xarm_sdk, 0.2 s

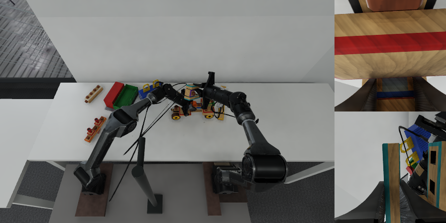R 359 -175 272, 71 57 -43, -58 12 -80, 15. L 382 -187 83, 4 -73 -68, 100 5 2, 31. Camera -175 -37 889, 54 0 -84, 0 -100 0
right.set_servo_cartesian([359.0, -175.1, 272.3, -117.9, 24.6, -63.6])
right.set_gripper_position(140)
left.set_servo_cartesian([382.3, -187.0, 82.6, 178.7, 47.0, 91.8])
left.set_gripper_position(290)

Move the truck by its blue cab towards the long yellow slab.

right.set_servo_cartesian([359.0, -175.0, 272.3, -117.9, 24.6, -63.6])
right.set_gripper_position(0)
left.set_servo_cartesian([381.1, -187.3, 84.7, 178.9, 47.5, 91.5])
left.set_gripper_position(0)
